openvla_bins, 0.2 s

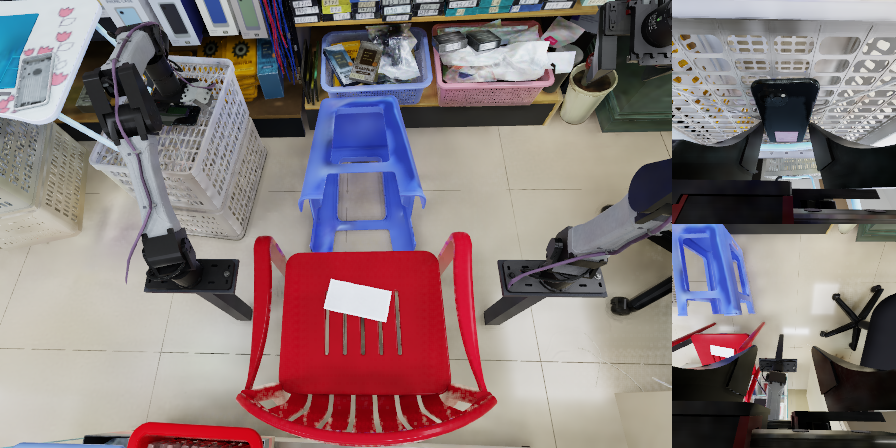R 488 -261 662, 6 -7 100, 100 0 -6, 87. L -461 -317 1089, 7 43 90, -14 90 -42, 71. Camera 1281, -7 -42 -90

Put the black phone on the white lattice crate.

128 128 128 128 128 128 255 128 127 128 129 128 128 90
